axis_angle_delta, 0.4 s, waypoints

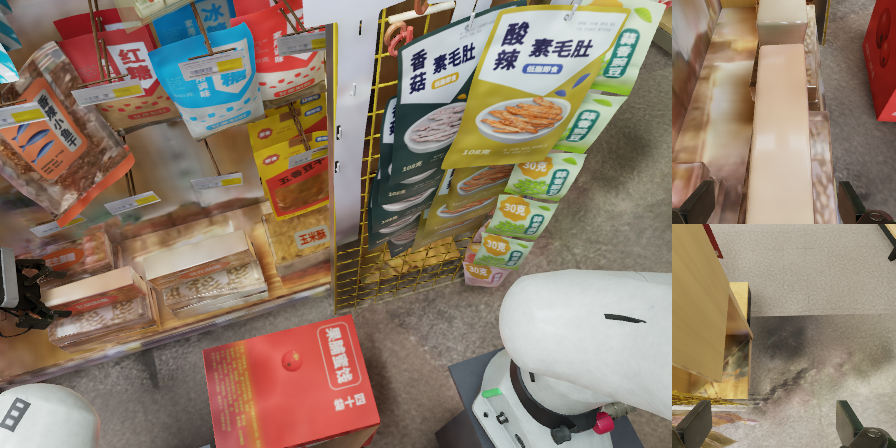R 352 -654 853, 47 0 -88, -1 -100 -1, 88. L 509 449 209, 2 -69 -72, -100 -1 -1, 87. Camera -70 26 1367, 44 -14 -89, -30 -95 0

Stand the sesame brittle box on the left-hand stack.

left position: -0.7 -4.4 3.9; rotation: -1.00 -0.06 -0.05 10.1; gripper: 8.8
